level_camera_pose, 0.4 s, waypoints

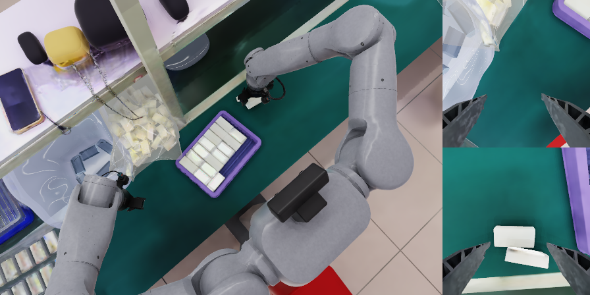R 131 1038 451, 0 100 0, -85 0 -53, 82. L -306 957 41, 0 100 0, 98 0 -19, 82. Camera 1089, 0 97 23, 100 0 0
R533760363500600500415500447082 L423739260500600500598500481082

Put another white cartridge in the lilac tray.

R534761364500600500415500448083 L424739260500600500598500481082
